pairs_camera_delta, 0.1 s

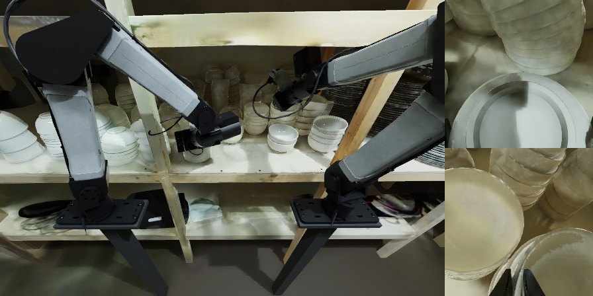R 208 -177 656, -23 0 97, 80 -57 19, 9. L -99 -33 620, -30 -1 95, 94 -20 29, 97. Camera 427, 1 -79 -61

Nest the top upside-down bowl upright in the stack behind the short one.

R: position x=+1 y=-4 z=-1 rotation rx=+0.7 ry=+0.2 rz=+0.0 grip=-9 | L: position x=+0 y=+2 z=+0 rotation rx=-0.5 ry=+0.1 rz=+0.4 grip=+1
